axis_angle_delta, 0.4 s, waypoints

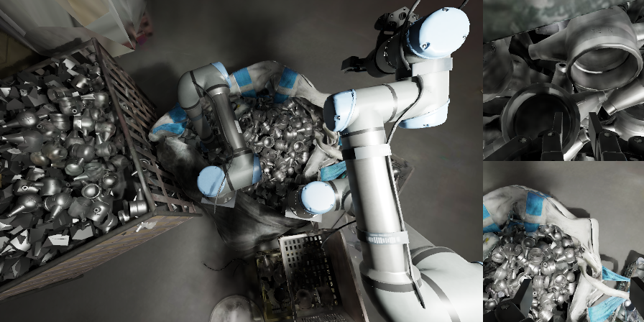R 380 -256 1129, 48 0 -88, 0 -100 0, 87. L 488 182 351, 29 -33 -90, 59 -67 44, 26. Camera -109 -5 1696, 25 12 -96, 16 -98 -8

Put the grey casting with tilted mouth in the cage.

left position: 0.5 -0.5 -1.4; gripper: 2.6
